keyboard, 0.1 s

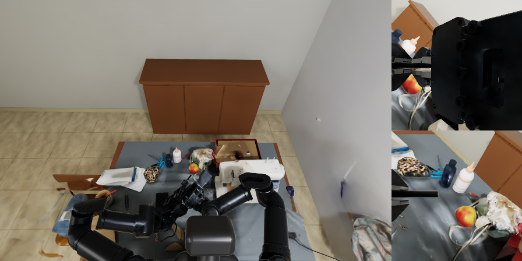R -46 1041 514, -23 71 67, 72 59 -38, 12. L -72 1047 476, 33 18 93, 72 59 -37, 8. Camera 1269, 1 76 65, 100 -1 0

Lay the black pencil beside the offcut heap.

R> x12 L> x8
